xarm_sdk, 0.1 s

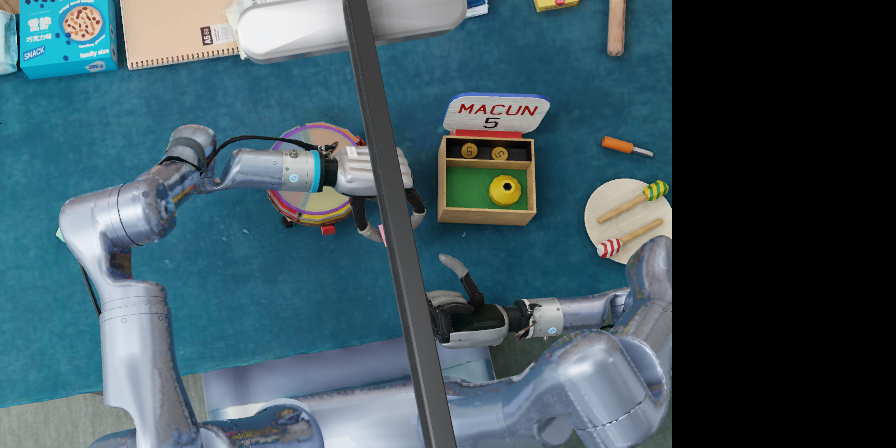R 220 -127 156, 91 39 16, -35 91 -23, 49, tips -11 96 127, -23 133 148, -29 85 92, -45 83 82, -60 78 70. L 279 -86 185, -71 -22 -67, 14 -97 18, 39, tips -2 90 120, 16 123 145, 19 66 66, 34 65 59, 50 71 53. Camera -5 43 1221, 28 -4 -96, -15 -99 0
right.set_servo_cartesian([220.0, -126.6, 155.9, -55.2, 74.1, -33.1])
right.set_gripper_position(430)
right.move_thumb(-11.3, 96.0, 126.8)
right.move_index(-22.5, 133.1, 147.5)
right.move_middle(-29.5, 84.8, 92.0)
right.move_ring(-45.0, 82.8, 82.0)
right.move_little(-60.0, 77.9, 70.3)
left.set_servo_cartesian([278.9, -86.4, 184.6, 165.2, 46.5, -2.7])
left.set_gripper_position(352)
left.move_thumb(-1.7, 90.3, 120.0)
left.move_index(15.7, 122.5, 144.7)
left.move_middle(18.7, 65.5, 66.3)
left.move_ring(33.8, 65.5, 59.1)
left.move_little(49.9, 71.2, 53.2)

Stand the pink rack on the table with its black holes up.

right.set_servo_cartesian([195.2, -186.2, 186.1, -56.3, 74.5, -34.1])
right.set_gripper_position(495)
right.move_thumb(-11.2, 96.2, 126.5)
right.move_index(-22.5, 132.7, 147.5)
left.set_servo_cartesian([277.2, -87.5, 183.0, 165.6, 40.5, -0.5])
left.set_gripper_position(221)
left.move_index(15.7, 122.4, 144.7)
